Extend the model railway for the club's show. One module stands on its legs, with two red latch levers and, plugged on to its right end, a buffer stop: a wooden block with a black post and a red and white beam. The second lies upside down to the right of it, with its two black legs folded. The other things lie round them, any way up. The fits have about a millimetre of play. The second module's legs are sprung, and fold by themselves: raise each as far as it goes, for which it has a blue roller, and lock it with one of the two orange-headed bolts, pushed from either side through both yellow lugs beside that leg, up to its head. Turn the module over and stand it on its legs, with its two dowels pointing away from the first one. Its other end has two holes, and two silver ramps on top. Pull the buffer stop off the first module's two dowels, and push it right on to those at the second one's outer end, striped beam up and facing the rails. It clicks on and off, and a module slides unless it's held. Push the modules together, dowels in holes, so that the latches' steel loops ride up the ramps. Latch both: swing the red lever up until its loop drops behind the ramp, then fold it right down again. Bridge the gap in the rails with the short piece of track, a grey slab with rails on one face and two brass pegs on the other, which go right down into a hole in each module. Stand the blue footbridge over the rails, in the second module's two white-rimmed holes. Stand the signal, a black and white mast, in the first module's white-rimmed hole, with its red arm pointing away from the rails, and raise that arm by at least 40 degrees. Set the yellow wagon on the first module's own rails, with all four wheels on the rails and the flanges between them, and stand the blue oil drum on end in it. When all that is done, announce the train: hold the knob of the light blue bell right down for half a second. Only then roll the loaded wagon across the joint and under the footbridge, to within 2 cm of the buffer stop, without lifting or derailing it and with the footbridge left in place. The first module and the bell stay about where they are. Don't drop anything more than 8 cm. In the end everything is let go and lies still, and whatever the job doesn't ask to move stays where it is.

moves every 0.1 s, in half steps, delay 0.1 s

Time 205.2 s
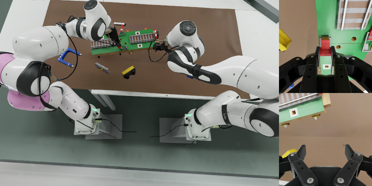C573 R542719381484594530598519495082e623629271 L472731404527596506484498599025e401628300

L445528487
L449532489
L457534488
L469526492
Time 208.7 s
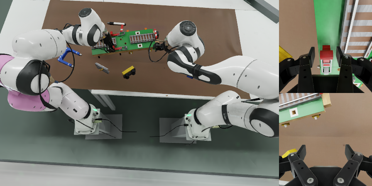C573 R542719381484594530598519495082e623629271 L461742402525597505484499599046e400629300

L475416515
L470424536
L469452562
L473476580
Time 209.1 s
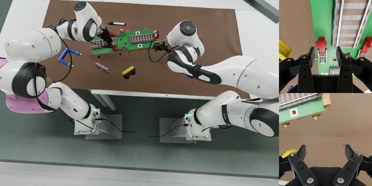C573 R542719381484594530598519495082e623629271 L459732405528596506483499599046e398629298

L477496587496500506500
L487508589494500506500
L495510582494500504500
L500506572494502504500
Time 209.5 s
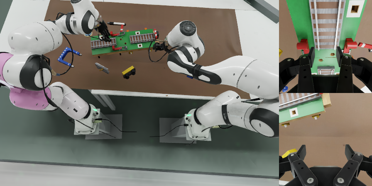C573 R542719381484594530598519495082e623629271 L455732416527596508483497599046e402629304

L501500560494502502500
L503494544494500500500
L502490534494500500500
L501488526
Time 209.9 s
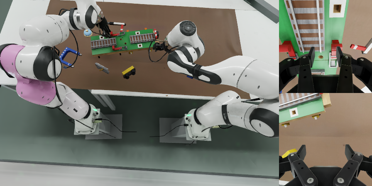C573 R542719381484594530598519495082e623629271 L455734425525596507483497599046e408629312

L501488522
L501488522
L501490520
L503490520
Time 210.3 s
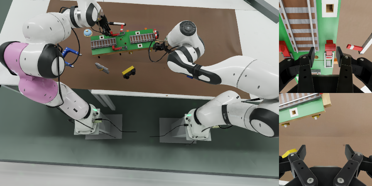C573 R542719381484594530598519495082e623629271 L454735429525596507483497599046e410630315

L503490516494500498500
L503490512494500498500
L502488506
L502488502
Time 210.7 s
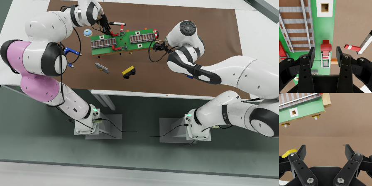C573 R542719381484594530598519495082e623629271 L454735431525596507483497598046e411630317

L504486500
L504486500
L502488502
L500492502
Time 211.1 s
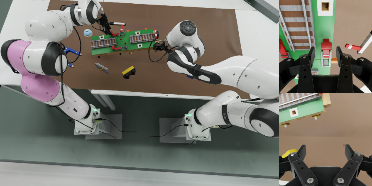C573 R542719381484594530598519495082e623629271 L455734431526596506483499599046e411630317

hold
hold
hold
hold
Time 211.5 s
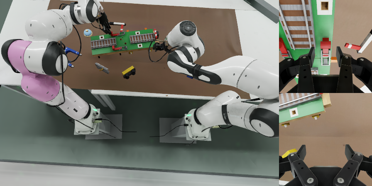C573 R542719381484594530598519495082e623629271 L455733431526596505483500599046e412630318

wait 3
L504512500
L506520502
L508528502
L506524502
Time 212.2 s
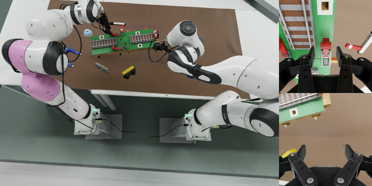C573 R542719381484594530598519495082e623629271 L455734431526596504483500599046e412630318

L506524504
L508520506
L508522506
L510522505
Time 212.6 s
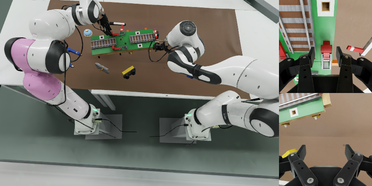C573 R542719381484594530598519495082e623629271 L455737431526597503483502599046e414631320

L510524505
L510520503
L508514502
L506508502
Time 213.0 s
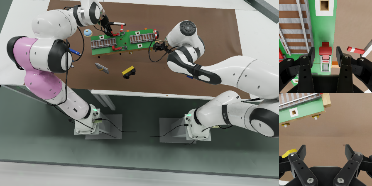C573 R542719381484594530598519495082e623629271 L456740431526597503483502599046e415631321

L506504500
L506504500
L504504500
L504504498
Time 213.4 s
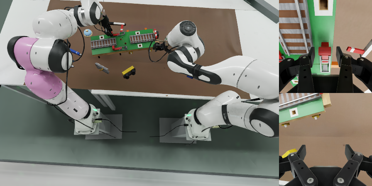C573 R542719381484594530598519495082e623629271 L456740432526597504483501599046e415631321

L502504496
L502502496
L502498496
L502496496
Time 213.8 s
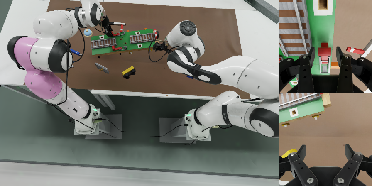C573 R542719381484594530598519495082e623629271 L457741432526597505483500599046e415631321

L502496496
L500496496
L500496496
L500496496
L500496498
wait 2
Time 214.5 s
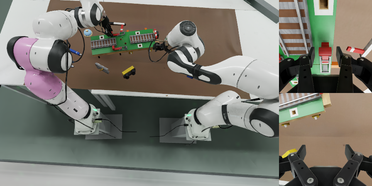C573 R542719381484594530598519495082e623629271 L457741432526596505483499599046e415631321

hold
hold
hold
L500500500500502500460
L500500500500502500460
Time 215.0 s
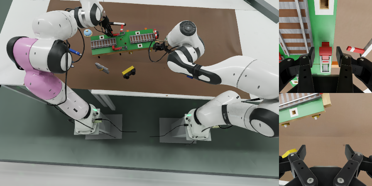C573 R542719381484594530598519495082e623629271 L457741432526596505483499599045e415631321

L500500500500502500460
L500500500500502500471
L500500500500502500475
L500500500500502500475
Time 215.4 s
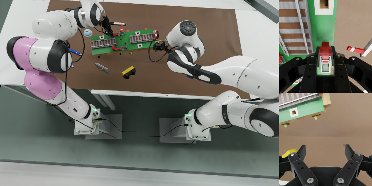C573 R542719381484594530598519495082e623629271 L457740432526596505483499599025e415631321

L500500500500502500475
hold
hold
hold
hold
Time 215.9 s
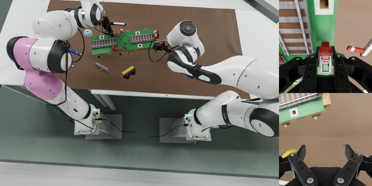C573 R542719381484594530598519495082e623629271 L457740432526596505484499599025e415631321

L500492500
L504482502
L508474502
L512466503
L516464503
L520464505
L522468505
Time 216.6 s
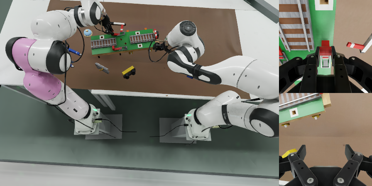C573 R542719381484594530598519495082e623629271 L459737432527596505485499599025e414631320

L522470505
L524474505498498506490
L526476507498498506490
L528478506498498506490
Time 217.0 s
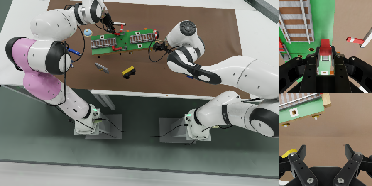C573 R542719381484594530598519495082e623629271 L462734432528596506485499599025e414631319

L530482506498498506490
L530488506496498506490
L529492508496496508490
L531496510496496508490
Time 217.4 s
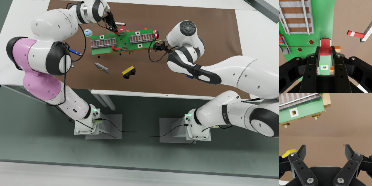C573 R542719381484594530598519495082e623629271 L466731433529595506485498599025e415631319

L531498510496496508490
L531502510496498508490
L529504510496498508490
L525506511496498508490
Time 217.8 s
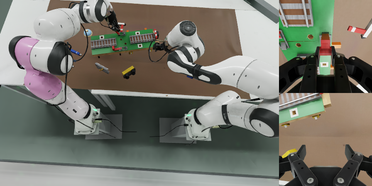C573 R542719381484594530598519495082e623629271 L470731433529596506485498599025e416631320

L523508511496498508490
L523510511496498506490
L525512511496496506490
L521512509496496506490
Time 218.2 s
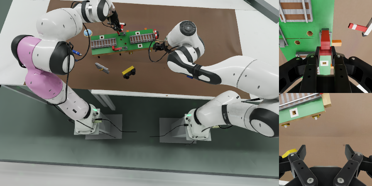C573 R542719381484594530598519495082e623629271 L473731433528596506485498599025e418632321

L517510509496496506490
L512510507496496506490
L508508508496496506490
L508508508496496506490
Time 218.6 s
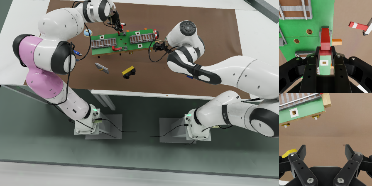C573 R542719381484594530598519495082e623629271 L474731434528596506485498599025e419632322

L508508508496496506490
L506508506496496506490
L502506506
L498502504
L494500504
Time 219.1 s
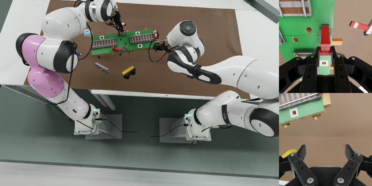C573 R542719381484594530598519495082e623629271 L476733434526596505484499599025e420633323

L492498502
L492498502
L492498502
L492498500
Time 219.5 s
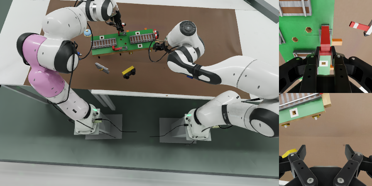C573 R542719381484594530598519495082e623629271 L476733434525597505484499599025e421633324

L494498500
L494500500
L494500500
L496500500
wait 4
L490496497
L480492495
L472490494
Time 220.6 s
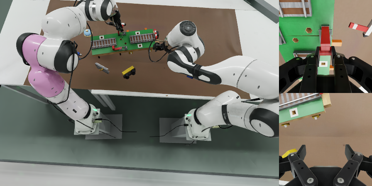C573 R542719381484594530598519495082e623629271 L475732435525597505483500599025e420633324

L467490490
L465492486
L467494486
L467498486
